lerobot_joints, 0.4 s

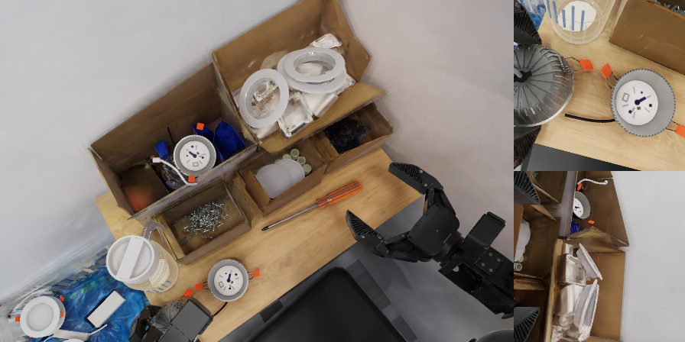R joints 73 -9 -5 -149 -6 -6 3, 270 -227 210, 96 14 -24, 15 -99 2, 108. L joints -20 62 -57 -145 9 78 -27, 275 182 26, 19 -20 -96, -96 -24 -14, 91. Camera 236 30 816, 24 -20 -95, -60 -80 1
{"right_j1.pos": 73.4, "right_j2.pos": -8.5, "right_j3.pos": -5.5, "right_j4.pos": -148.5, "right_j5.pos": -6.5, "right_j6.pos": -5.8, "right_j7.pos": 3.1, "right_grip.pos": 100, "left_j1.pos": -20.3, "left_j2.pos": 61.6, "left_j3.pos": -56.8, "left_j4.pos": -145.2, "left_j5.pos": 8.6, "left_j6.pos": 78.2, "left_j7.pos": -27.4, "left_grip.pos": 84}

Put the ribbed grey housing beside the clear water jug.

{"right_j1.pos": 73.4, "right_j2.pos": -8.5, "right_j3.pos": -5.5, "right_j4.pos": -148.5, "right_j5.pos": -6.5, "right_j6.pos": -5.8, "right_j7.pos": 3.1, "right_grip.pos": 99, "left_j1.pos": -19.7, "left_j2.pos": 61.0, "left_j3.pos": -57.7, "left_j4.pos": -143.4, "left_j5.pos": 7.8, "left_j6.pos": 76.8, "left_j7.pos": -26.5, "left_grip.pos": 65}
